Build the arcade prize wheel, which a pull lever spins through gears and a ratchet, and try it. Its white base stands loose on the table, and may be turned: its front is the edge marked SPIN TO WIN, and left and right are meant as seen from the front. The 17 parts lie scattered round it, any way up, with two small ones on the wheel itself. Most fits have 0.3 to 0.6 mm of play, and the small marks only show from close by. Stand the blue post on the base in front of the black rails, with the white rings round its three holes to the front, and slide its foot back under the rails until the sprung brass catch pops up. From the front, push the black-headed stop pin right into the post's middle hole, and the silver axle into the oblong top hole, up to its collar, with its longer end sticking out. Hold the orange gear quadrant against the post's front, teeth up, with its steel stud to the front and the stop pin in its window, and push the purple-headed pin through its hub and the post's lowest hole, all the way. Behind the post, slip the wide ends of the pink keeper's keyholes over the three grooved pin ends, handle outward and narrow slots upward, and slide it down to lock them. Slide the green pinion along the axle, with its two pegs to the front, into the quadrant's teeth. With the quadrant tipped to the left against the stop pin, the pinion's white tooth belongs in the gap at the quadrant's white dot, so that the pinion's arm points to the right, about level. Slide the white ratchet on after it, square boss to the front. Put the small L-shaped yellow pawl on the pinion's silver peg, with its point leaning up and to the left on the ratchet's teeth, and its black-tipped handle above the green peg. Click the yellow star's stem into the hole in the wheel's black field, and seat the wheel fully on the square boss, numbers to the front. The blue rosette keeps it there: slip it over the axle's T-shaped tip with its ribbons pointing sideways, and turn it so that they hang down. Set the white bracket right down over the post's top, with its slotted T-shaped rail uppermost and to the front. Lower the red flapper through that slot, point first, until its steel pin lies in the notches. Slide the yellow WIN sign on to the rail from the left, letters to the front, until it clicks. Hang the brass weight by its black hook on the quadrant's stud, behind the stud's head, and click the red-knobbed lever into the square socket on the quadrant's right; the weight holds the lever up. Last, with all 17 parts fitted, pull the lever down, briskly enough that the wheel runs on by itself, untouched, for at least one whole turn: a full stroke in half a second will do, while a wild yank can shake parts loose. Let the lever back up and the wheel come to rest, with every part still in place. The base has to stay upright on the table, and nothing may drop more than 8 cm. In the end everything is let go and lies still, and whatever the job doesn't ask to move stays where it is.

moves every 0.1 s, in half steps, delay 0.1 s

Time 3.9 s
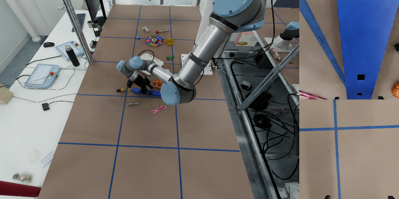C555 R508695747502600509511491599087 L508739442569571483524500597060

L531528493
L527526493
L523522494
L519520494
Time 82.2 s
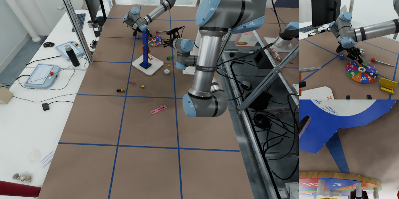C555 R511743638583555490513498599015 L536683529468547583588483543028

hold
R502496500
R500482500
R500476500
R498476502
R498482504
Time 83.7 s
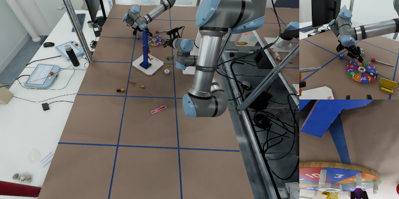C555 R511740638583555490513498599015 L536683529468547583588483543028

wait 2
R500482498
R500462498
R500438496502498500490
R500422496
R500424484512490503490
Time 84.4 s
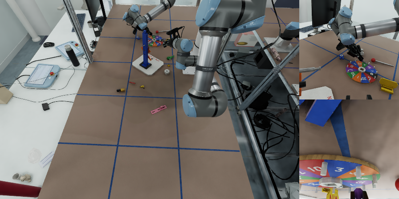C555 R511736638583555490513498599015 L536683529468547583588483543028

R501432474521482504490
R501448454533472513490
R499460436544464519490
R500472420550458531490
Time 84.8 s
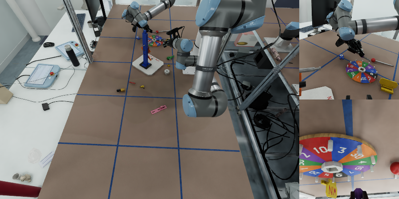C555 R511728636582557500507490599015 L536683529468547583588483543028

R497476412552456539490
R496480408552460551490
R496480406549462561490
R494482402542468572490
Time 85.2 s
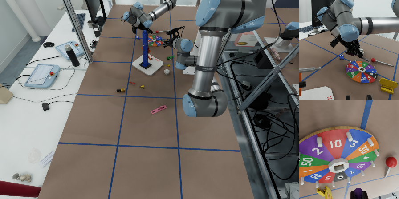C555 R510725627571565527493469595015 L536683529468547583588483543028

R494482402534472579490
R494482400523480586490
R496482400514486591490
R496482400502494594490
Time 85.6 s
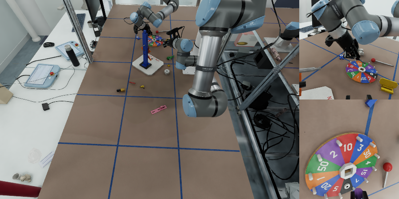C555 R510723615544577546494452587015 L536683529468547583588483543028

R497480398492500597490
R497480398478508599490
R499480396468514598490
R501480395456522597490
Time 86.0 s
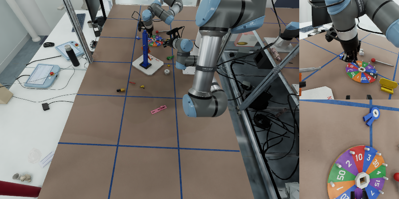C555 R509721604509589545512454588015 L536683529468547583588483543028

R501480393446528594490
R503480393433536588490
R505478393422540585490
R507478395411546576490
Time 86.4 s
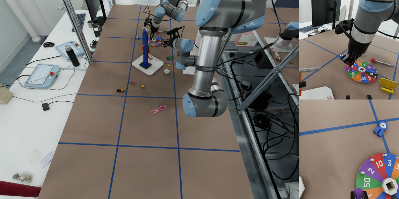C555 R508719592476593527535482592015 L536683529468547583588483543028

R509478394403550571490
R511478396392556562490
R513478396385558554490
R513480398376562543490
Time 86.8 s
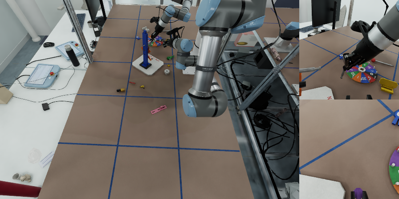C555 R508717579450587499551530581015 L536683529468547583588483543028

R516482400371562536490
R516484404366564526490
R516484406361564519490
R515486414365562512490
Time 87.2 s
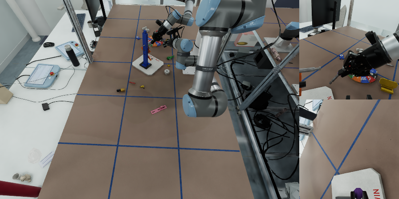C555 R509715566432568473558572538015 L536683529468547583588483543028

R516488420370558506490
R513488428386550502490
R509492435401542498490
R496494440425530498490
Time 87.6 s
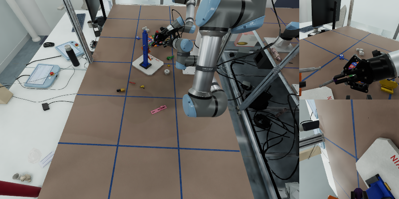C555 R510713556421547460557580481015 L536683529468547583588483543028

R486496441447520497490
R478498448468512497490
R477500454482506498490
R481500468490504499490
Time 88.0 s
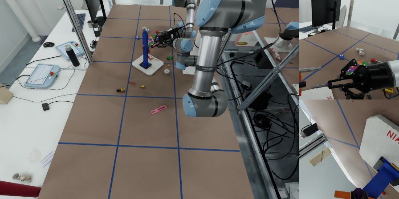C555 R509712549417537457554571456015 L536683529468547583588483543028

R486500479
R493500487
R497500492
R499500494
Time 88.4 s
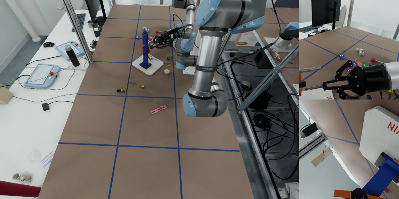C555 R507712547417536457554570453015 L536683529468547583588483543028

hold
hold
hold
hold
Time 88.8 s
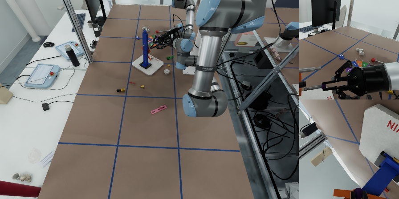C555 R507712546417535457554570453015 L536683529468547583588483543028

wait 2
L493500507490498497500
L485498512479498494500
L468494525458492482500
L453490535441486474500
L442486542424476462500
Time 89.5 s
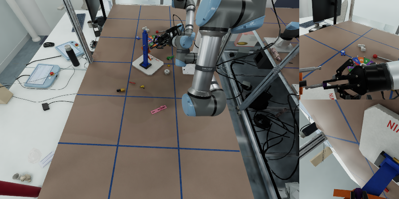C555 R507712546417535457554570453015 L535683530469554578588484546028

L433482547411468453500
L427480548404456446500
L423476548399446438500
L417474551396436432500
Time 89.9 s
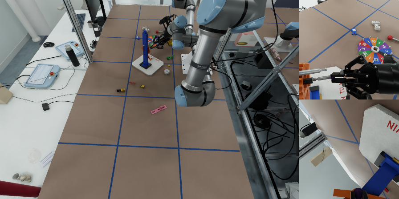C555 R507712546417535457554570453015 L528683537473580554580487558028

L411472552392426429500
L407466554394416427500
L405462554396410426500
L405460554406406427500
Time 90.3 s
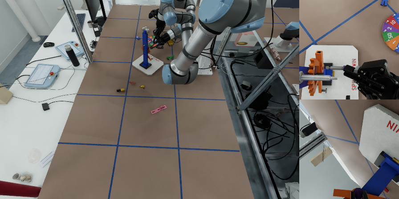C555 R507712546417535457554570453015 L518683543489599512560498580028

L407464554414406431500
L413472551427410437500
L417480549438414442500
L426484542449424453500
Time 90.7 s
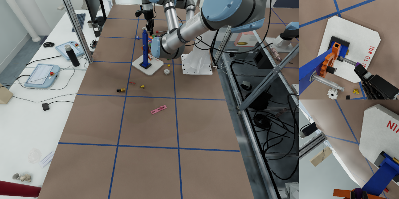C555 R507712546417535457554570453015 L506681550520595476529518594028

L435488535458432460500
L451490527469448471500
L462492520478460478500
L475494513486474485500
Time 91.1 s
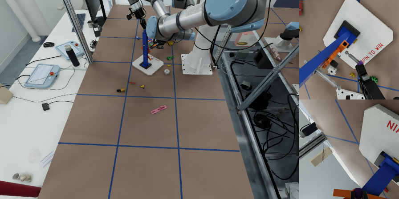C555 R507712546417535457554570453015 L499680554544584468506533594028

L483496508493484493500
L490496503496490496500
L492498503
L494498501
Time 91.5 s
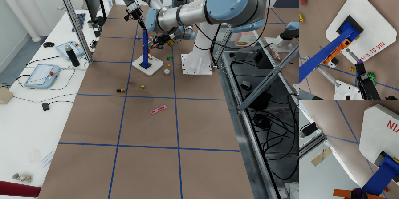C555 R507712546417535457554570453015 L497680555551580468500537593028

L496498500
L496498500
hold
hold
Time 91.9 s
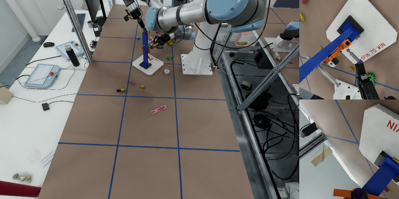C555 R507712546417535457554570453015 L496679555551580468499538593028

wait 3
R498502500502496500490
R498504500504494498490
R496502496504494498490
R493502495
R491500493
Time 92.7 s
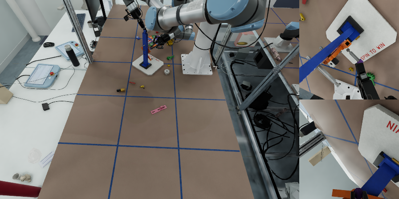C555 R507713546418536456555570455015 L496679556551580469499537593028

R491500491
R489498487
R489500487
R489500487
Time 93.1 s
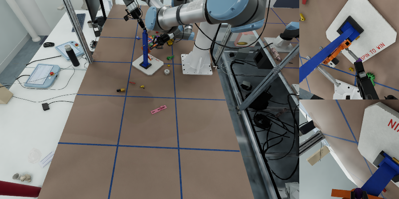C555 R506713545418537456556570455015 L496679556551580469499537593028

R489500487
R489500487
R489500489
R489500489
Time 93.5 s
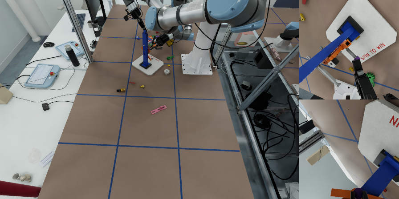C555 R505713543418537455556570456015 L496679556551580469499537593028

R489500489
R491500491
R493500495
R496500496
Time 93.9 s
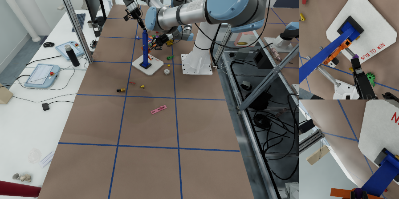C555 R504713542418537455556570456015 L496679555551580469499537593028

hold
hold
hold
R504498496
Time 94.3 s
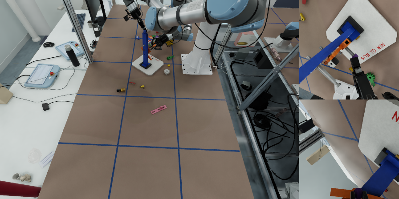C555 R503713542418537456556570456015 L496679555551580468499537593028

R507498493
R511496491
R515496488
R517494486
R519494486
R519494486
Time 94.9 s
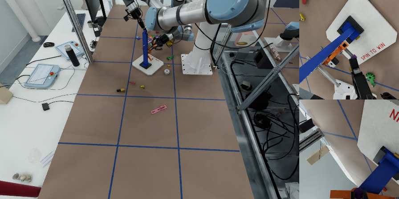C555 R504712540418537456556570456015 L496679555551580468499537593028

R519494486
R515496488
R509496493
R505496493
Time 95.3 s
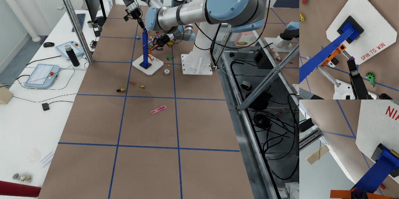C555 R506712539418537456556570456015 L496679555551580468499537593028

R501496494
R499498492
R499498492
R497500492
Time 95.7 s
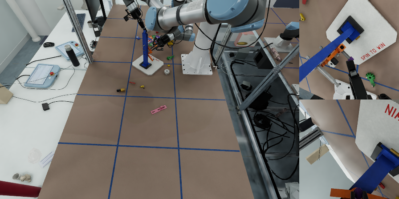C555 R506712538418537456556570455015 L496679555551580468499537593028

R495500492
R495500494
R496500496
hold
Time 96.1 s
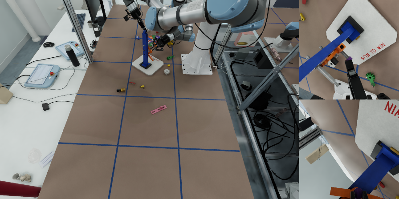C555 R506712537418537456556570455015 L496679555551580468499537593028

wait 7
R498500496
R493500493
R491500487
R486500483
R486502481
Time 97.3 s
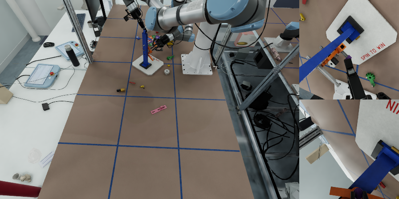C555 R505712537418537456556570455015 L496679555551580468499537593028

R484502482
R484502482
R484502480
R484502482
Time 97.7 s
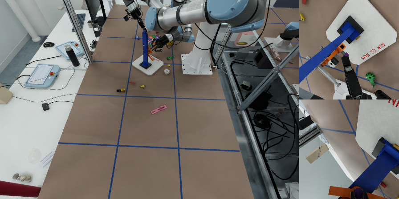C555 R503712534418537456556570455015 L496679555551580468499537593028

R484502482
R488502485
R493502491
R495502494
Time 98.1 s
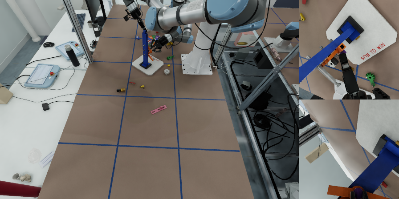C555 R501712532418537456556570455015 L496679555551580468499537593028

hold
hold
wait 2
R500502500500500500514
R500502500500500500514
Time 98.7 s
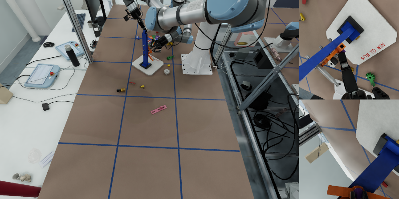C555 R501712532418537456556570455015 L496679555551580468499537593028

R500502500500500500514
R500502500500500500514
R500500500500500500512
hold
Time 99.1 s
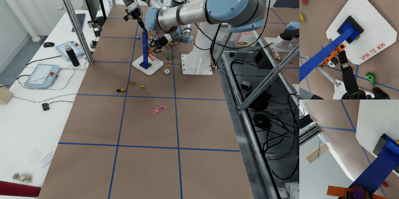C555 R501712532418537456556570455029 L496679555551580468499537593028

R515492506
R528486513
R545480523
R555478530
R553478529
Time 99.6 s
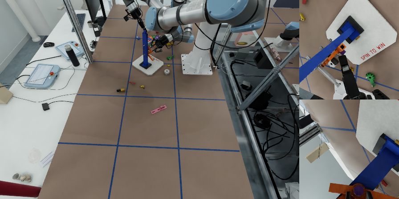C555 R503711533418537455556570455028 L496679555551580468499537593028

R549480525
R534486519
R523492512
R515496506
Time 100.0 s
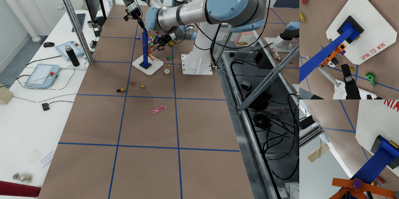C555 R509708536418537455556570455028 L496679555551580468499537593028

R508498503
R506500501
hold
hold
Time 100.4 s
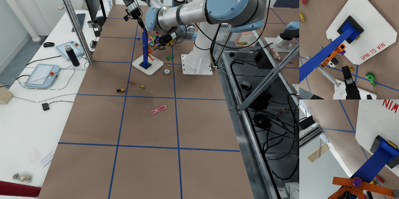C555 R510708537418537455556570455028 L496679555551580468499537593028

hold
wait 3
L511492493504512502500
L521484486509524505500
L541468468517548510500
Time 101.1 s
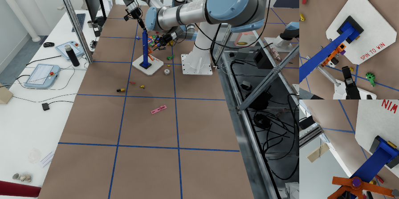C555 R511708537418537455556570455028 L496679555551580468500537593028

L561456451522568516500
L577444434528586521500
L588436420531598525500
L592448398529606523500
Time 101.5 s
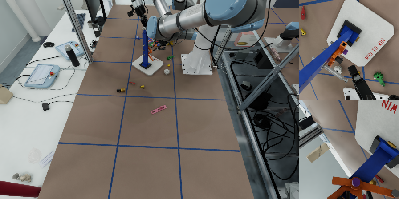C555 R511708537418537455556570455028 L502674551537586465521529593028

L592462378526608519500
L585486356520606514500
L578506341513604509500
L569526330507598505500
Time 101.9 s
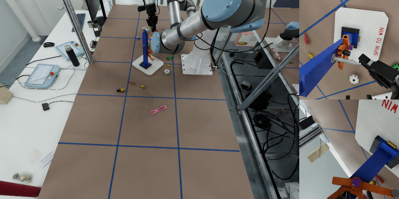C555 R510708537418537455556570455028 L513669538513592464558523579028

L562540323500594502500
L555554319494588499500
L551562316489586495500
L547570316485582494500
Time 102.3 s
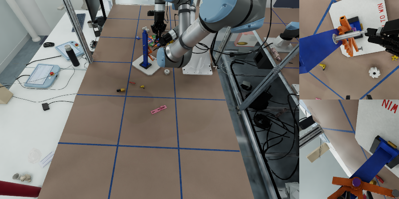C555 R510708537418537455556570455028 L521673517497593463583523550028

L543574315483580492500
L541576315481578490500
L539578315481576488500
L539578317479576488500
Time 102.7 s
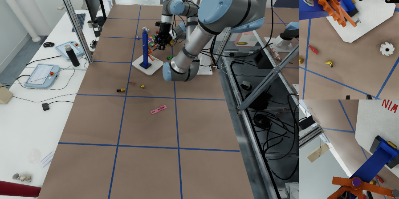C555 R510708537418537455556570455028 L526682495487591459596522518028

L539578317478576486500
L539580317476576486500
L539580317476576486500
L537580317476578486500
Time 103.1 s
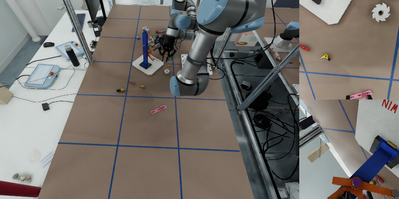C555 R510708537418537455556570455028 L530691473479588457598517486028

L535580317474578487500
L531584320474578487500
L529586320472578487500
L524592323473578489500
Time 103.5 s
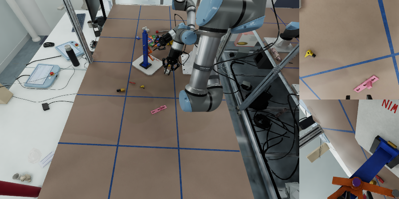C555 R510708537418537455556570455028 L535702451469585457588509454028

L520596325473578491500
L509604336474574497500
L500610345476570503500
L484614367479560510500
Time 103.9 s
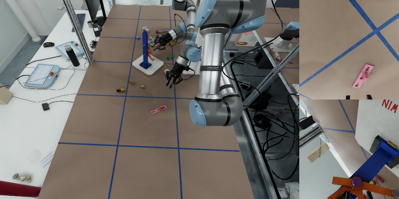C555 R510708537418537455556570455028 L537714431459581459570499428028

L472616388484550518500
L467606411488540521500
L464596429490532521500
L470576447494524519500
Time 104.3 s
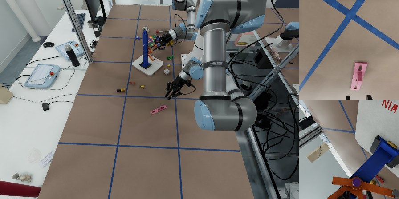C555 R510708537418537455556570455028 L534727417446576464552497415028

L476558460495518515500
L483538474497510510500
L490522483499506506500
L495512490
